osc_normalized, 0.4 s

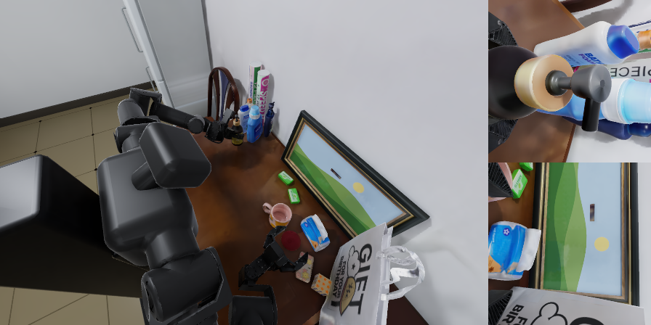R 373 -233 189, 95 11 -28, 12 -99 -1, 108. L 462 451 114, 70 28 -66, 39 -92 1, 74. Camera 89 -313 949, 29 53 -80, 88 -47 0

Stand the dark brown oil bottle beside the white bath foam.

[0.000, 0.000, 0.000, 0.000, 0.000, 0.000, -0.99, -0.011, 0.320, -0.018, -0.004, -0.005, -0.019, 0.38]
